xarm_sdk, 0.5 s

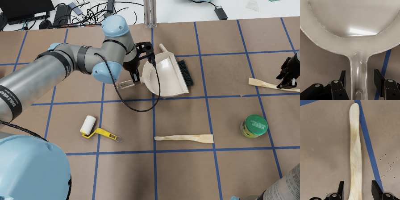R 592 -564 47, 0 0 -100, -96 27 0, 45. L 617 69 92, 1 -7 -100, -97 -25 1, 46. Camera 178 -17 824, 41 4 -91, -2 -100 -5
right.set_servo_cartesian([592.0, -564.1, 47.3, 179.9, 0.1, -105.5])
right.set_gripper_position(439)
left.set_servo_cartesian([616.9, 68.6, 92.3, 179.6, -4.2, -75.8])
left.set_gripper_position(443)

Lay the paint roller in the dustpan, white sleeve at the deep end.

right.set_servo_cartesian([591.9, -564.0, 47.1, 179.9, 0.1, -105.6])
right.set_gripper_position(433)
left.set_servo_cartesian([617.5, 67.7, 110.7, 179.8, -4.3, -75.8])
left.set_gripper_position(440)
